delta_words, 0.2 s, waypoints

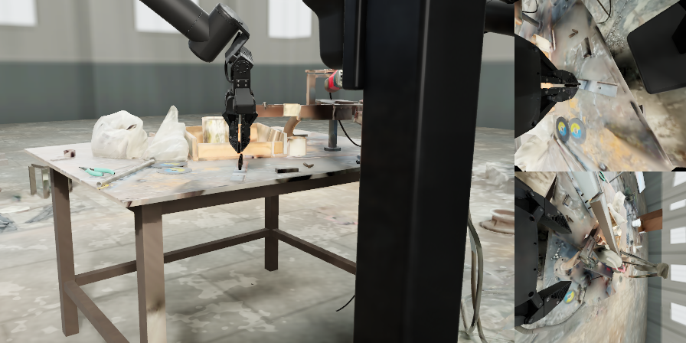R 401 34 1541, -54 56 63, 76 -1 65, 108. L -49 197 1363, -4 92 39, -99 0 -11, 9. Camera 277, 0 19 98, 100 0 0

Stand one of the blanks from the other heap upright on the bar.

L left 2 down 15 near 5 tipaway 5 cw 7 close 9
